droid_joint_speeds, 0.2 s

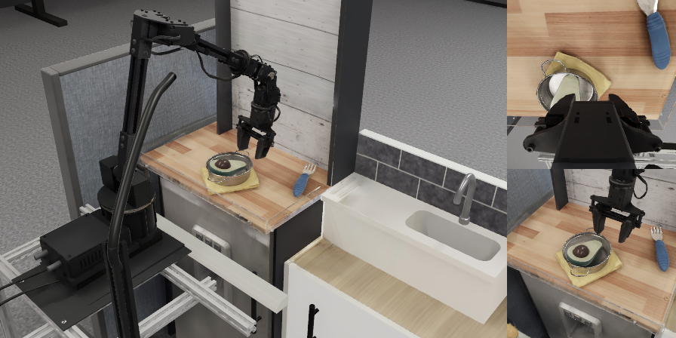R joints -4 14 17 4 68 -7, 299 -16 80, -18 6 -98, -3 -100 -6, 41. Camera -454 -722 657, 63 58 -52, 68 -73 0

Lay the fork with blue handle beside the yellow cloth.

[-0.22, 0.17, -0.22, -0.06, -0.07, -0.55, 0.20]
